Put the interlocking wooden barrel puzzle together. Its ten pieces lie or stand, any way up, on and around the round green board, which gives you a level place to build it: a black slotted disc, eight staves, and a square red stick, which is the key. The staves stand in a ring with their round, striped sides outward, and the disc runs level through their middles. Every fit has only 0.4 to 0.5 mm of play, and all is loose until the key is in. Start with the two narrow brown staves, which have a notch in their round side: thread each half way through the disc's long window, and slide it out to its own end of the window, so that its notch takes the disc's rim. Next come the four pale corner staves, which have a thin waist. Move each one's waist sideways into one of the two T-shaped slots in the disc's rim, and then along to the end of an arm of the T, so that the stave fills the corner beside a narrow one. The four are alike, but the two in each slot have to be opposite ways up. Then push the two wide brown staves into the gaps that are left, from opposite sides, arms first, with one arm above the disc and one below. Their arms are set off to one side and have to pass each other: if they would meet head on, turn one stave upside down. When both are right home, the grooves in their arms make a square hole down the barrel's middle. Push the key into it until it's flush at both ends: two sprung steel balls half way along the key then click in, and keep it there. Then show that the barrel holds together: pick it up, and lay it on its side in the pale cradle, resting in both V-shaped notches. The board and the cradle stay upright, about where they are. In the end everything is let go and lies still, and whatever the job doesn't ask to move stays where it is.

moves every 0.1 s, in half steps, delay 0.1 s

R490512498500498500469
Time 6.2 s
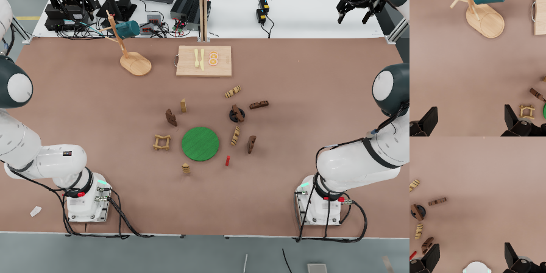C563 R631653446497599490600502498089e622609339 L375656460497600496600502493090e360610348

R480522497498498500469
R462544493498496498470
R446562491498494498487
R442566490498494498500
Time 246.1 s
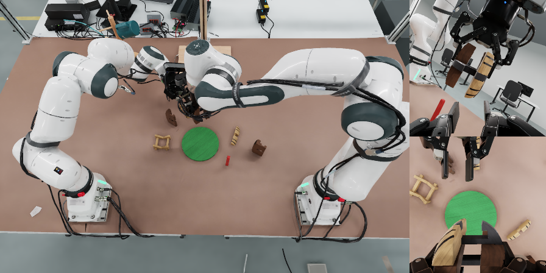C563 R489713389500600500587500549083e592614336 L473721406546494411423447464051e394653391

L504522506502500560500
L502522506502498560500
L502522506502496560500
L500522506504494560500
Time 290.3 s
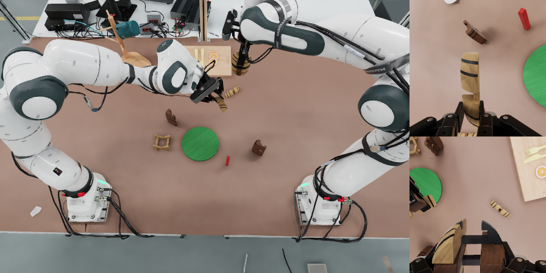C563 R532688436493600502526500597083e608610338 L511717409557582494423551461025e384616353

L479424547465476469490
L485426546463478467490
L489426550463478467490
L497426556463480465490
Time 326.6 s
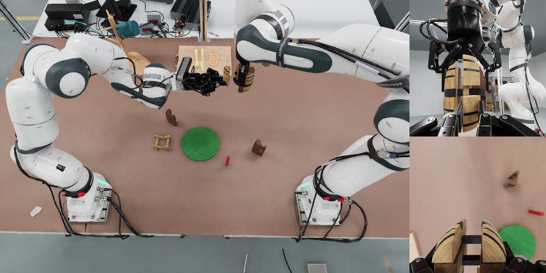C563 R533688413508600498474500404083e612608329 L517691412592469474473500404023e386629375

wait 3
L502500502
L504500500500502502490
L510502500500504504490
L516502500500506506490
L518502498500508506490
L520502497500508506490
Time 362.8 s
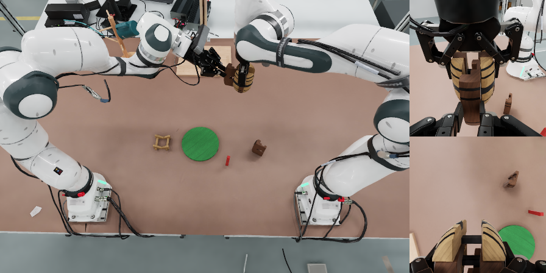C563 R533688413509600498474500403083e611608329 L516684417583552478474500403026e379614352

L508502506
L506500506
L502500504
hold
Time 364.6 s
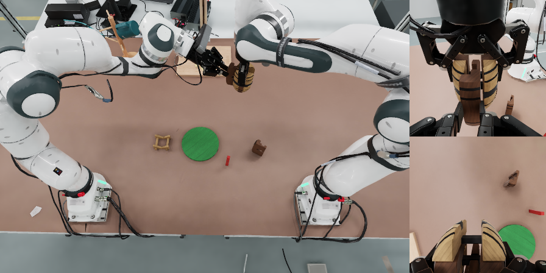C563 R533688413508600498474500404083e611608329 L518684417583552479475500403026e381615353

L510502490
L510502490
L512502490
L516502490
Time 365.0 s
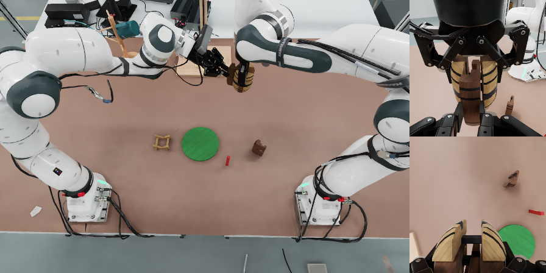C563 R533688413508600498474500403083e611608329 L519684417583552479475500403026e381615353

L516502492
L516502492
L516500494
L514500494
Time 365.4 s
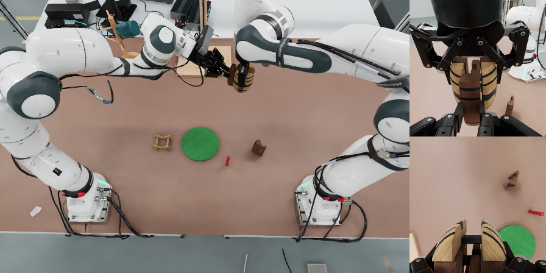C563 R533688413508600498474500403083e611608329 L520684416583552479476500403026e381615353

L514500494
L512500496
L512500496
L512500496
L508500496
L506500496
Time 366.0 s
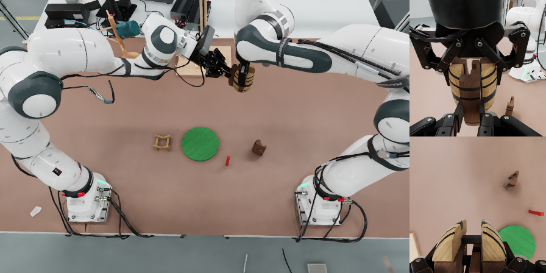C563 R533688413508600498474500404083e612608329 L521684416583552479475500403026e382616353

hold
hold
hold
hold
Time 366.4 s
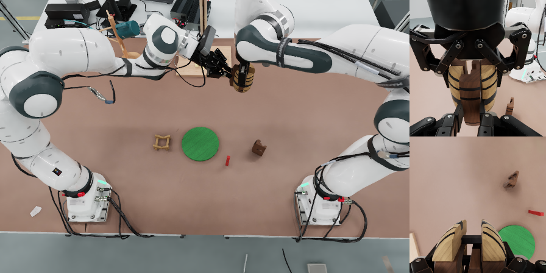C563 R533688413508600498474500404083e612608329 L522684415583552479475500403026e382616354

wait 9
L498500500
L498500500500500500522
L498500500500500500522
L498500500500500500522
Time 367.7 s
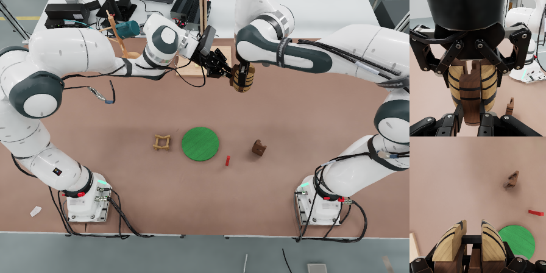C563 R533688413508600498474500404083e612608329 L522684415583552478475500403034e382616354

L498500500500500500514
L496502502
L494502504
L492500504
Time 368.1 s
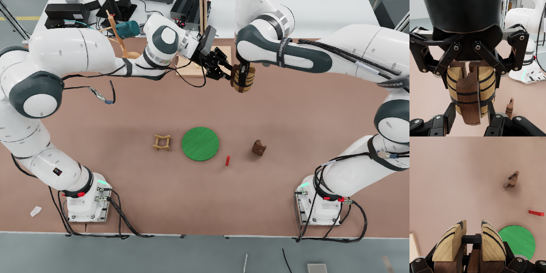C563 R534688413508600498474500404083e612608329 L522684415583552478475500403048e382616354

L488498502
L480494503
L472490503
L464488503
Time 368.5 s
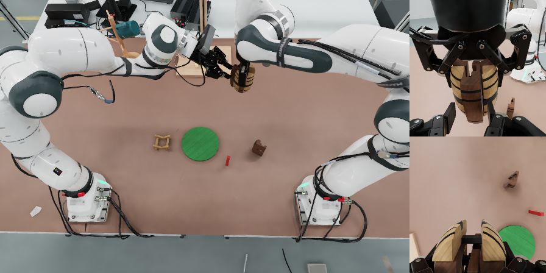C563 R533688413508600498474500404083e612608329 L521683417583552479476500403048e381615354

L456488499
L444486499
L434482502
L422478504
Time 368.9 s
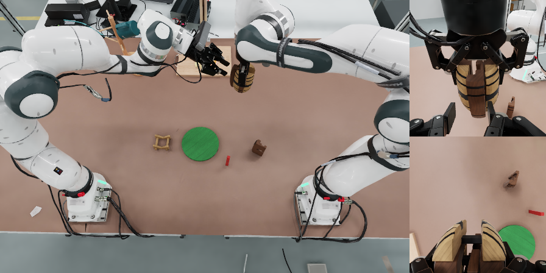C563 R533688413508600498474500404083e612608329 L517681419583551479476500403048e379614352

L414474506
L414474504
L416478502
L436486498
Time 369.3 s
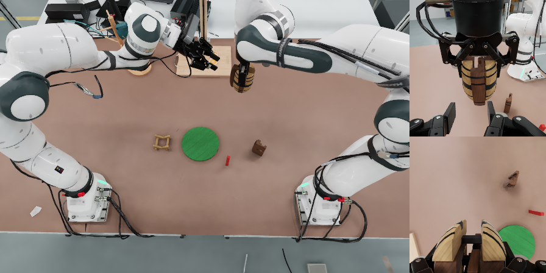C563 R533688413508600498474500404083e612608329 L506676422584551479477499403048e375612349

L454494493
L472502489
L484506488
L490510490
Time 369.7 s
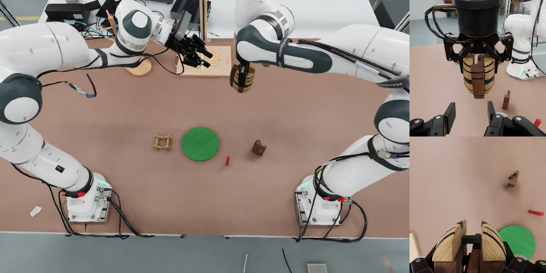C563 R533688413508600498474500404083e612608329 L501674423584551480477499403048e372611346

L494510492502506502500
R498500500500494500490 L496510492502506500500
R498500498500490500490 L498510494
R494500494500476500490 L498508494
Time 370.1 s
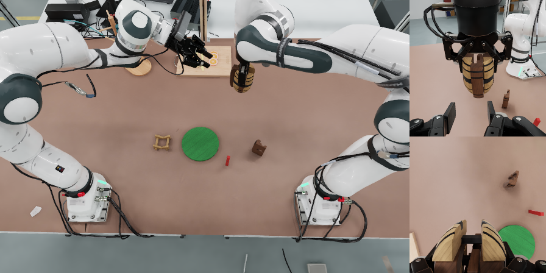C563 R533688413508600498475500403083e612608329 L501674422583551480477499403048e372611346

R492500492500466500490 L498508494
R490500488500458500490 L498508494
R490500488500454498490 L498508494
R490500486502452498490 L498508494
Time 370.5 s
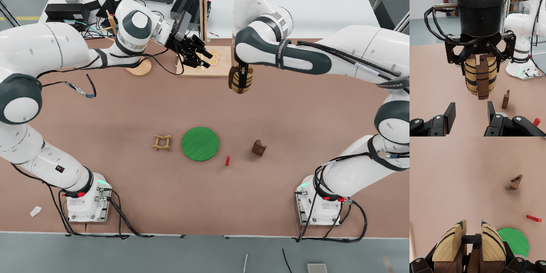C563 R531688411508600499489499401083e611608329 L501674422583551479476499403048e372611346

R492500486502450498490 L498508496
R494500488502450498490 L498508500
R498500488504450498490 L498506500
R500500490504450496490
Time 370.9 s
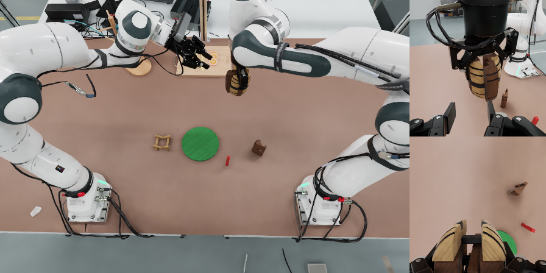C563 R528688409507600499513498401083e611608329 L500675422583551478475500403048e372611346

R500500490506450496490
R502500488506450496490 L504500500
R504500490508450496490 L504500500
R506502490508448496490
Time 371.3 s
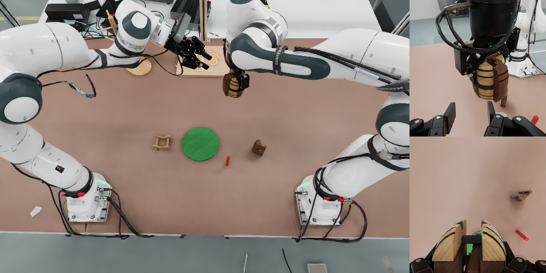C563 R525688407507600501536498407083e611608328 L500675421583551478474500403048e372611346

R508502490508448496490
R508502488508448496490
R508500488508450496490 L502498504
R506500490508450496490
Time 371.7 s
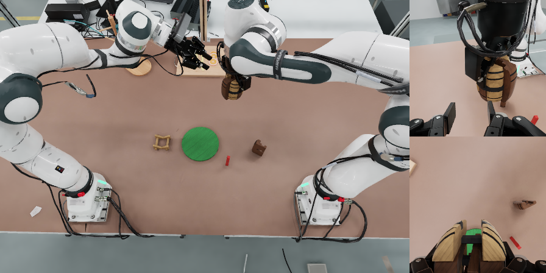C563 R523688404506600503558499418083e612608327 L500675421583551478474500403048e372611346

R506500490508450496490
R506500490508450496490
R506500492508450496490
R506500492508448496490 L510502506
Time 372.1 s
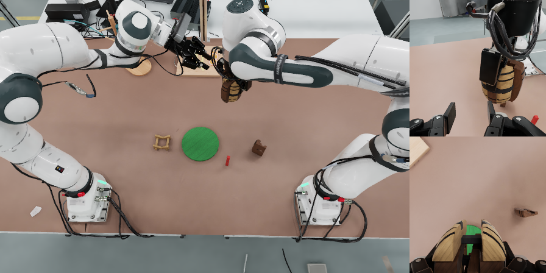C563 R520688402504600505577500436083e613608326 L500675421583551478474500403048e372611346

R506500492508448496490 L518508510
R506502492508448496490e511498476 L534518517500502500500
R506502492508450496490e511498476 L547526525
R508502492508454496490 L565536534500504498500
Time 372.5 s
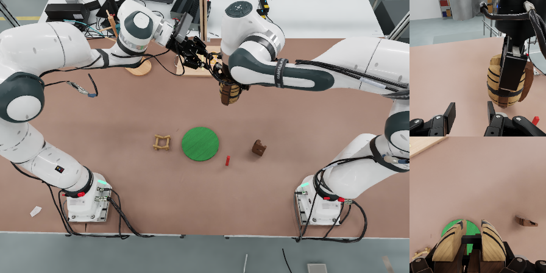C563 R518688400503600506589500455083e613608325 L502676422583551477473500404048e373612348

R510500494506460498490 L577544542
R512500498506464498490 L585550544500504496500
R512500498506464498490 L589554542500504496500
R510500496506464498490 L591554538500506494500
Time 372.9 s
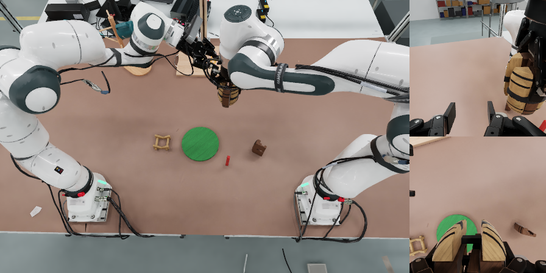C563 R517688398502600508596500473083e613607323 L511682426583550474471499404048e380616357

R508500494506466498490 L589552536500506494500
R506500492504466500490 L587552530500506494500
R506500492504466500490 L585554526500504494500
R506500490504466500490 L585556522500504494500
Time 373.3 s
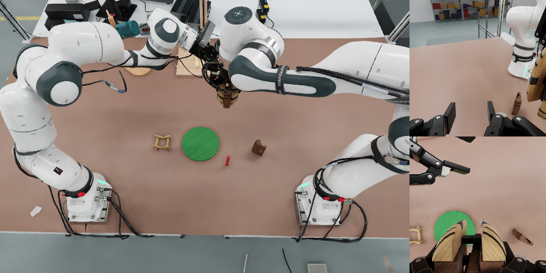C563 R516688397501600509599500489083e614607323 L523692430583548471467498406048e388625367

R508500492504474500490 L562538518
R506500490504474500490 L560540512500502496500
R506500490502472500490 L560542508500504494500
R504502488502468500490 L564550504500504494500
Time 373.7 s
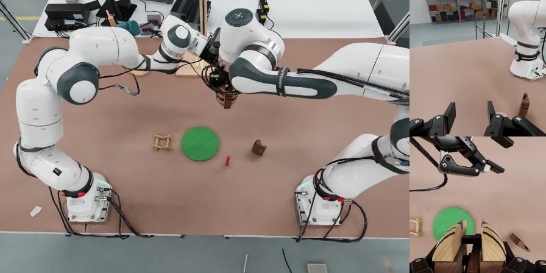C563 R515688396499599510600500504083e614607322 L533701431582546467464498407048e396634374

R504502488502466500490 L568560498500504494500
R502502488502466500490 L568568492500504492500
R504500488502466500490 L568570488500504492500
R506500490502476502490 L550544495500502492500
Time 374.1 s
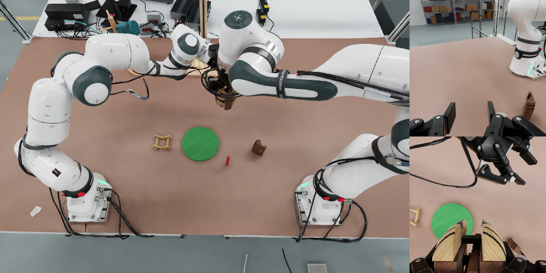C563 R514688395498599511598500519083e615607322 L542713428582545464460498408048e402642378

R506500490502476502490 L546542491500502492500
R506500490500472502490 L542542485498502492500
R504500488500468502490 L543550477498502492500
R506500490500476502490 L536536483498500492500
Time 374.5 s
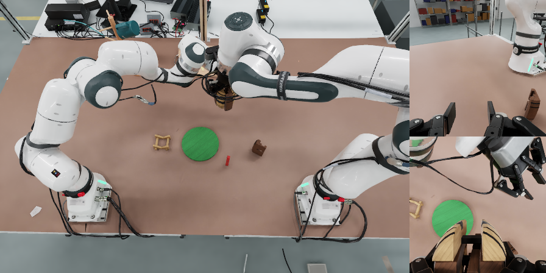C563 R513688394497599511595500531083e615607321 L547722424581543461457498410048e406650380

R506500490500476502490 L533540477498500492500e510538516
R504500488500472502490 L531540469498500490500
R502500486500468502490 L529546461496502490500
R502500486500466502490 L521552453496502490500
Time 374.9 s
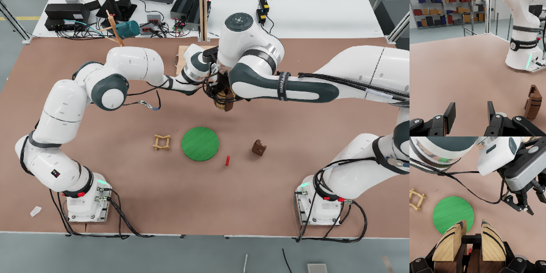C563 R512688393496599510591500541083e615607321 L550730418581542459455498411048e409655381

R502500484500466502490 L515552450496502488500
R502500484500466502490 L511550448496500488500
R506500488500476502490 L507528464494498490500
R506500490500476502490 L499524458494498492500
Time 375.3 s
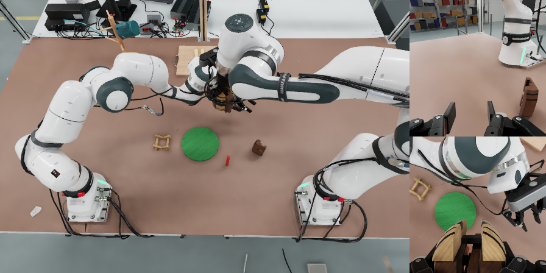C563 R510688391494599510583500556083e616607321 L553743409580540455451499413048e411660382

R506500490500474502490 L493522450494498492500
R504500488500472502490 L490528438494498490500
R504500488500476502490 L484532426494498490500
R506500490500482502490 L478534423494498490500
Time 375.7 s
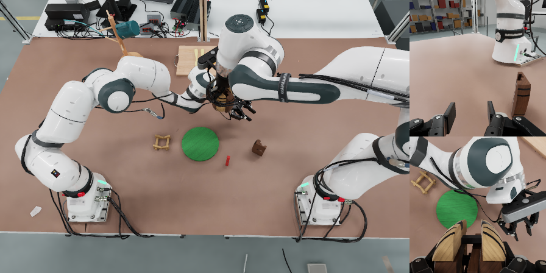C563 R509688390493599509576500565083e616607321 L552750400580537452449500414048e412662382

R506500492500486502490 L472530425494498492500
R508500494500488502490 L470522433494498492500
R510500494500490502490 L470514441494498494500
R510500494500492502490 L473506451496498494500
